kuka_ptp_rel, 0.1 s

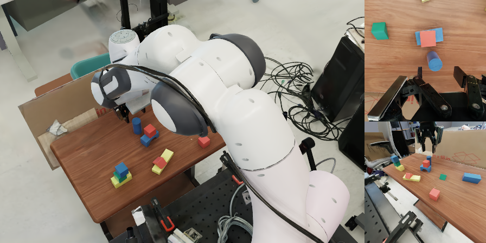R joints 18 37 -14 -107 12 143 -11, 632 59 93, 0 0 -100, -14 99 0, 62. Camera -125 345 1146, 50 -31 -81, -53 -85 0

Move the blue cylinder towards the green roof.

PTP_REL {A1 -0.38, A2 1.07, A3 0.43, A4 0.23, A5 0.19, A6 0.89, A7 -0.17}
